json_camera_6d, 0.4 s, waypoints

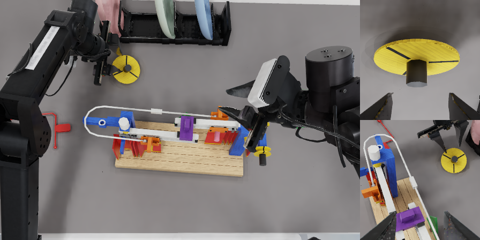R 90 -34 592, -75 -12 65, 44 -82 35, 36. L -172 -162 917, 37 15 92, 12 -99 11, 41. Camera 853, 4 -42 -91
{"right": {"position": [0.090, -0.034, 0.592], "rotation": [-0.493, -0.554, -0.671, 0.444, -0.823, 0.353], "gripper": 0.036}, "left": {"position": [-0.172, -0.162, 0.917], "rotation": [-0.923, -0.071, 0.379, 0.122, -0.986, 0.112], "gripper": 0.041}}

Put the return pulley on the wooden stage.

{"right": {"position": [0.090, -0.034, 0.592], "rotation": [-0.492, -0.554, -0.672, 0.443, -0.824, 0.354], "gripper": 0.036}, "left": {"position": [-0.156, -0.152, 0.960], "rotation": [-0.925, -0.079, 0.372, 0.127, -0.986, 0.107], "gripper": 0.040}}
